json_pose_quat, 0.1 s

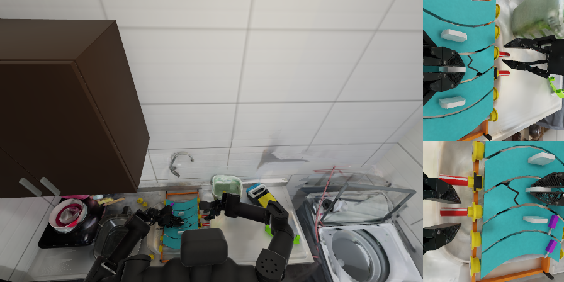R 441 -15 57, 10 42 -90, 99 7 14, 35. L 377 143 81, 6 -71 -70, -100 -8 0, 8. Camera -107 -14 1352, 70 -3 -72, -1 -100 3
{"right": {"position": [0.441, -0.015, 0.057], "rotation": [0.104, -0.653, -0.725, -0.193], "gripper": 0.035}, "left": {"position": [0.377, 0.143, 0.081], "rotation": [0.261, 0.678, -0.625, 0.286], "gripper": 0.008}}

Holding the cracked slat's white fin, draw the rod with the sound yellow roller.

{"right": {"position": [0.440, -0.007, 0.042], "rotation": [0.107, -0.654, -0.725, -0.190], "gripper": 0.000}, "left": {"gripper": 0.000}}
